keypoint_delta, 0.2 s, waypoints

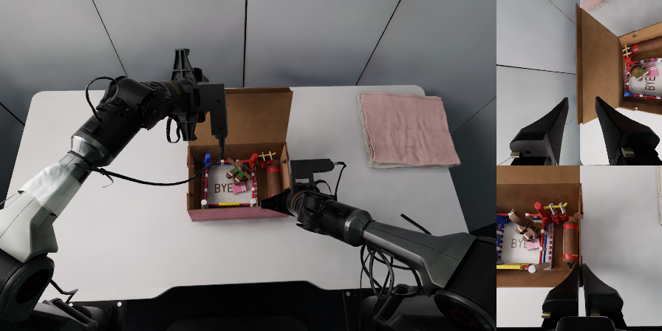R 131 761 260, -3 91 42, 100 0 6, 5. L -72 565 410, 33 73 60, 6 62 -78, 46. Camera 859, 3 91 41, 100 -3 0

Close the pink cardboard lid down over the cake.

R500500500505500500495500500 L509517513499495507501505494
